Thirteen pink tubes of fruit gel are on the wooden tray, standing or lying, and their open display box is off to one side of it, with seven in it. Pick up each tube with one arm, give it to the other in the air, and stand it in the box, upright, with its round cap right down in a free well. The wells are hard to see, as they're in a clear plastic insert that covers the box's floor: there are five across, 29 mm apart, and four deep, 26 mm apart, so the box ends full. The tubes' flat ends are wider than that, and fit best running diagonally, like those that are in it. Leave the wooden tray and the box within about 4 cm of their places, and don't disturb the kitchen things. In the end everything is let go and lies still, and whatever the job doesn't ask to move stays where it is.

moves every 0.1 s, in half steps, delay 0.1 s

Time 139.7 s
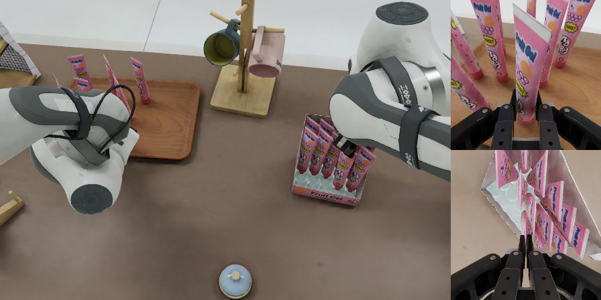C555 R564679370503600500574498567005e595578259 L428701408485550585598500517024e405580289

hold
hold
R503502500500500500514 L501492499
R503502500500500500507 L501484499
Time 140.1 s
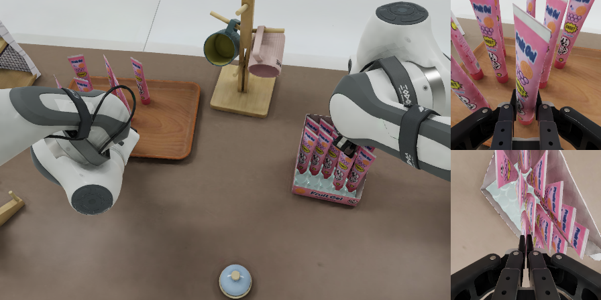C555 R564679370503600500574498567005e595578259 L429701408485550585599501517024e405580288

R503502500500500500507 L504460493
L505438486499502499490
R497490497 L526428472497508497490
R497480497 L542424460497512497490
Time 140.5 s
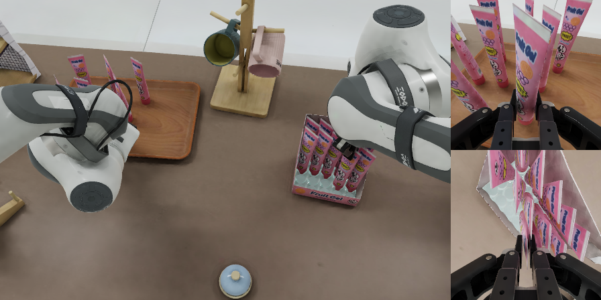C555 R565680370504600500574497567012e594579260 L429696408485549586599501516024e404579285

R496478496 L543438458497510497490
R497470494 L556452456496510499490
R498466493 L569466457496510499490
R499460489 L580474459496512499490
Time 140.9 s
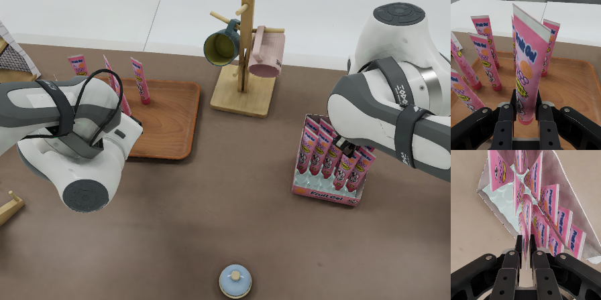C555 R564679371504600501574497567012e594579260 L435686403490549587599501511024e402576276

R499464486 L561486472496510499490
R499454483497502503500 L562486470496510499490
R498446482499506501500 L565484470494508497490
R498436482499510501500 L578478465494510497490
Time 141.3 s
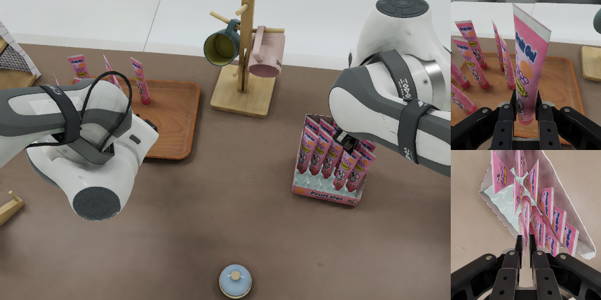C555 R564676372503600501574497567012e595579260 L447682397495549587600502505024e402576271

R498446482497510500500 L561482474497508497490
R488436478497516500518 L565478473497510497490
R478426477499520499518 L568478473497510497490
R468414476500524500518 L579474466497512497490
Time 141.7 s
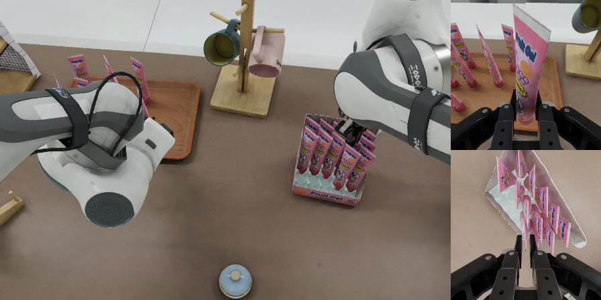C555 R563669372502600500576498564018e596578259 L457679393499550587600502500024e402576268

R472428477500520500505 L563478476497510497490
R468424476499522499500 L568476475497510497490
R466422475499524499500 L572474477497510497490
R456414474499528499500 L585472472497512497490
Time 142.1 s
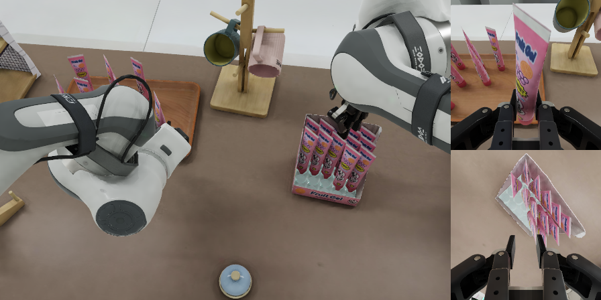C555 R558660371501600500582499558030e597578258 L466677388503550587600503495024e402575266

R465430476500522497500 L570476482497510497490
R464428478499522499500 L573472482498510496490
R462424476499524499500 L578472482498510496490
R456416477499528499500 L590468479498512496490
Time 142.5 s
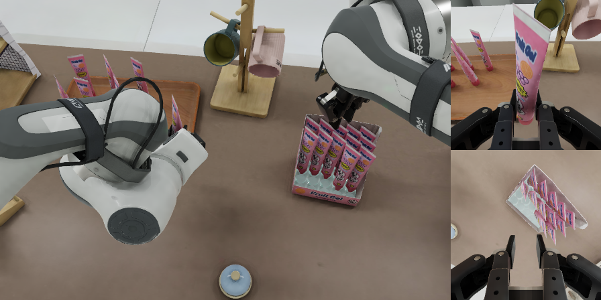C555 R552650369501600500586499551030e596578258 L476674383508550586599503489024e403575264

R465432482499524499500 L573474485497508497490
R461432483499524499500 L576472485497508497490
R460430485499526499500 L580472483499510499490
R453422487500530497500 L591468480500512497490
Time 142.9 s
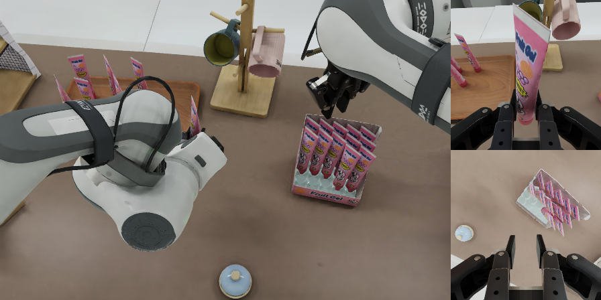C555 R547640367500600500590500543030e595578257 L486670379512551585599503484024e403575263

R463438490498524496500 L574474486500508497490
R457442491498526496500 L577476486500508497490
R453446490498528496500 L583478483497508497490
R446442488498530496500 L595476481497510497490
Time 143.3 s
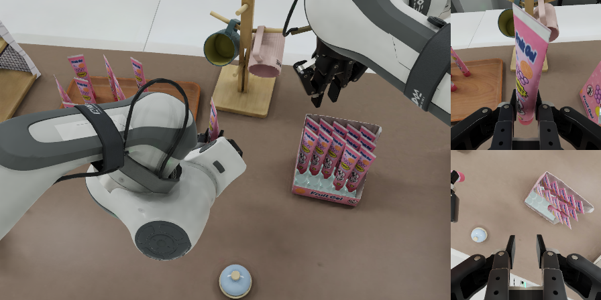C555 R540632366499600500594501535030e592579259 L495666374517550585598503479024e404575263

R457454491500524494500 L580482489497508497490
R448464488500524494500 L584484490497508497490
R444476487498526496500 L587488490497510497490
R438480485500528497500 L593490490496510499490
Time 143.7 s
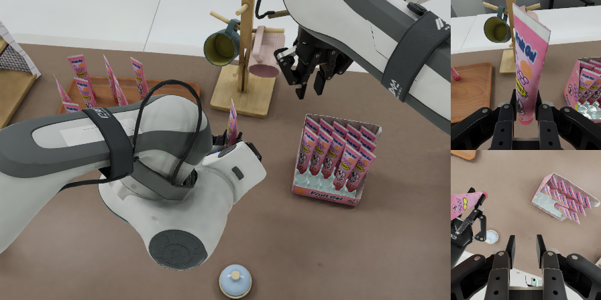C555 R533626365499600500596501527030e587580261 L503662370521549585597503475024e404575262

R447484487500524497500 L587494493496508499490
R460486488500522497500 L578494498494508497490
R471486487498518496500 L567494501494508497490
R480486490498516496500 L558492504494506497490
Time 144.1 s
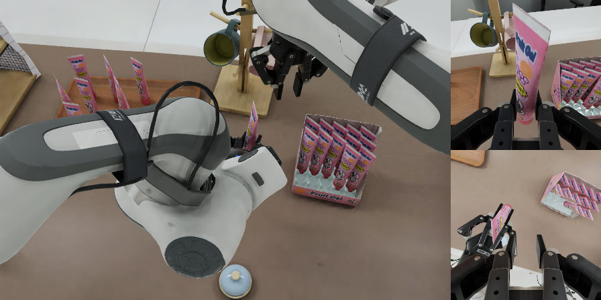C555 R524625363498600500598501519030e583582262 L513658366525548584595504469024e406576263

R485486489498516496500 L553494505494506497490
R487488491500514497500 L550496505494506497490
R488488489500514497500 L548498506494506497490
R491488489500514497500 L544502508494504497490
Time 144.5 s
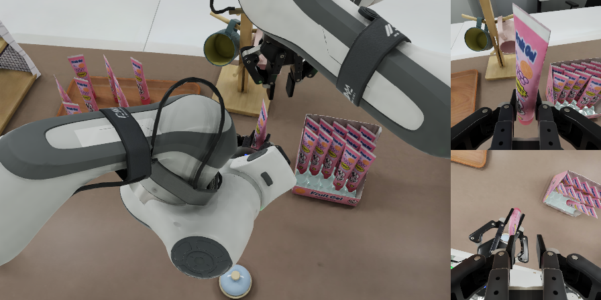C555 R521625363499600500599501517030e581583263 L517656365527547584594504467024e406576264

R495488490500512497500 L540500509493506496490
R500488492500512497500 L537498510493506496490
R502488491499510499500 L534496510493506496490
R502490491499510499500 L533498511493506496490
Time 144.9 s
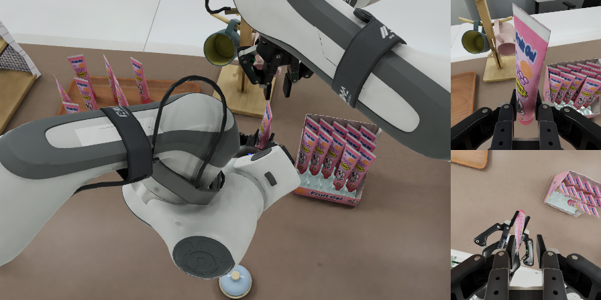C555 R520625363499600500599501516030e580583263 L518654364528547584594505465024e406576264

R502490491498510496500 L530502511493504496490
R502490491500508497500 L527504511493504496490
R501492496500506497500 L526506513493504496490
L526506513493504496490
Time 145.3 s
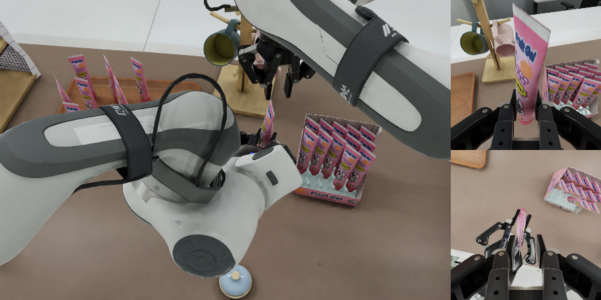C555 R520624362499600500599501512030e580583264 L519654364529547583593505465024e406576264

L526506513493502496490
L522506515494502497490
R503502503 L516508515
L509508511
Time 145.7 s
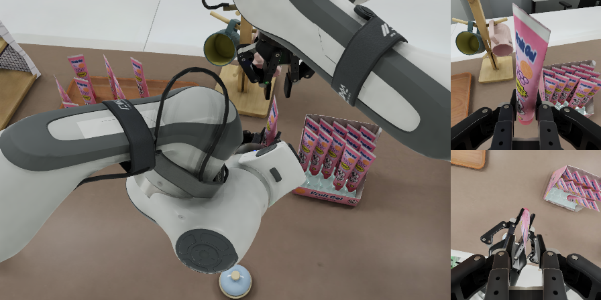C555 R520624362500600500599500511030e580584264 L521653365531548582593503464024e407576265

L503506506
R504500501
R504500501 L498496496
R504500501 L497494494
